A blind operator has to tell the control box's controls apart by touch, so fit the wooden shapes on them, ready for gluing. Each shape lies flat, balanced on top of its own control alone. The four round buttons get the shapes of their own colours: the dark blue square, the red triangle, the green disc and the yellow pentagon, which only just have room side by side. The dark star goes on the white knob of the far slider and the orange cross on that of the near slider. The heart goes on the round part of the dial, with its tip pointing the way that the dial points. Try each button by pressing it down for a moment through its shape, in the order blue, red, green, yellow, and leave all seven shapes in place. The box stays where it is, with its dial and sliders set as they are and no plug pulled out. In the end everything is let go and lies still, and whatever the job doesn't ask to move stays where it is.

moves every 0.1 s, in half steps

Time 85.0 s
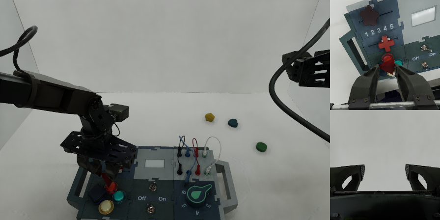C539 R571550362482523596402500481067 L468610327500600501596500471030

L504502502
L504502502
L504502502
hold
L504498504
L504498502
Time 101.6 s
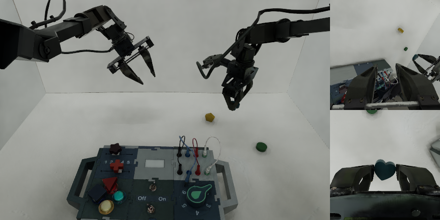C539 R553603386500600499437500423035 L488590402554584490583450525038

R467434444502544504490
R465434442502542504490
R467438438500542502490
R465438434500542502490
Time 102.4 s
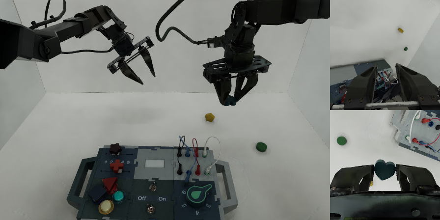C539 R541583364499600500405499468035 L488590402554584490583450525038

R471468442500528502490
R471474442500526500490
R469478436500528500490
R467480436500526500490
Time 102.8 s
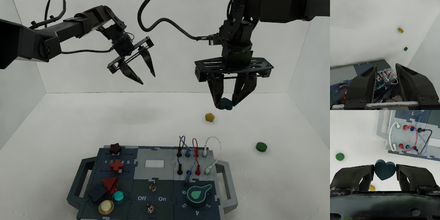C539 R535578353499600500401499487035 L488590402554584490583450525038

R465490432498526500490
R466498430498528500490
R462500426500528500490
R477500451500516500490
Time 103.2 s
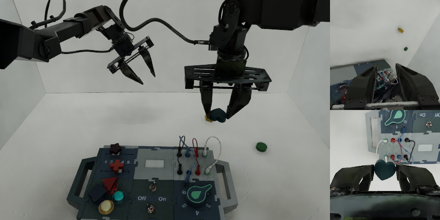C539 R529577341498600500400498504035 L488590402554584490583450525038

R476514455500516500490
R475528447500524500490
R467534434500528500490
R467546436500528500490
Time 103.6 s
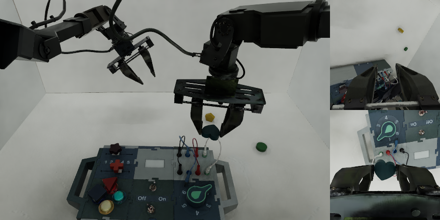C539 R524581332498600500402498520035 L488590402554584490583450525038

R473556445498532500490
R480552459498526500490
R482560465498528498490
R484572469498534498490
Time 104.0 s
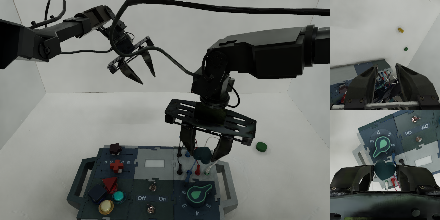C539 R520590324497600501408497539035 L488590402554584490583450525038

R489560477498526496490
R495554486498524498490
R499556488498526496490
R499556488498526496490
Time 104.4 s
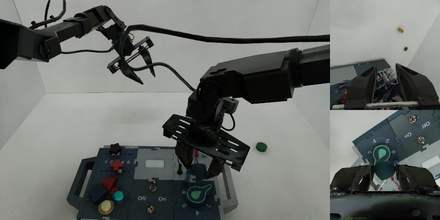C539 R518598321497600501416497555035 L488590402554584490583450525038

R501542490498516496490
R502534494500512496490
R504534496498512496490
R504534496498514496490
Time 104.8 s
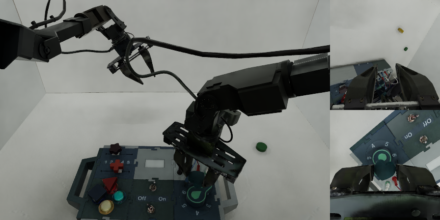C539 R518602320497600501422497562035 L488590402554584490583450525038

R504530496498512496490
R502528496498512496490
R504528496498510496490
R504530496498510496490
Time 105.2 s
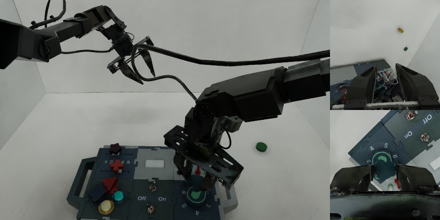C539 R518606320497600501426497568035 L488590402554584490583450525038

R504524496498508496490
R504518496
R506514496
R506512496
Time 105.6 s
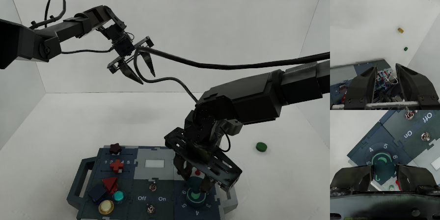C539 R518607320497600501428497570035 L488590402554584490583450525038

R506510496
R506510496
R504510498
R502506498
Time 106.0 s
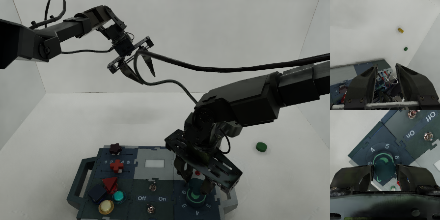C539 R518608320498600500428498570035 L488590402554584490583450525038

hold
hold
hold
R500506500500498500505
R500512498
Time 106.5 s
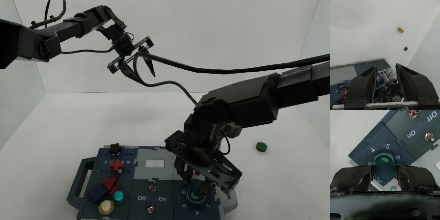C539 R518608320498600500428499570035 L488590402554584490583450525038

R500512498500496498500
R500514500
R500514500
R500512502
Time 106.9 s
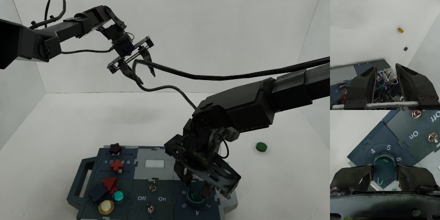C539 R519611320499600500428499569035 L488590402554584490583450525038

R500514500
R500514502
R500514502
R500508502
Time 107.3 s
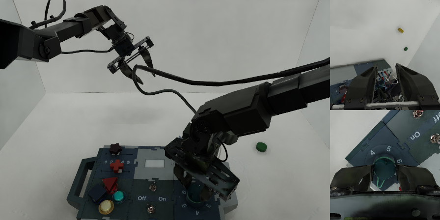C539 R518613320499600500428499569035 L488590402554584490583450525038

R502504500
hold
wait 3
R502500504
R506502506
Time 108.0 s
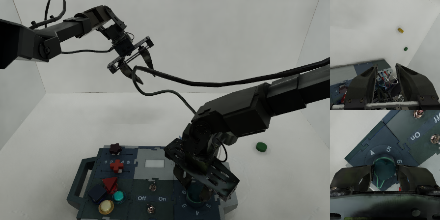C539 R518614320499600500427499569035 L488590402554584490583450525038

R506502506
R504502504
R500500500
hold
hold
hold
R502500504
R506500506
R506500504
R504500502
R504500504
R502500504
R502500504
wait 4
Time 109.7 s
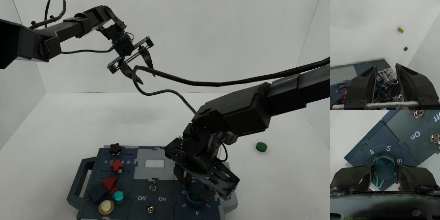C539 R519614320499600500427499568035 L488590402554584490583450525038

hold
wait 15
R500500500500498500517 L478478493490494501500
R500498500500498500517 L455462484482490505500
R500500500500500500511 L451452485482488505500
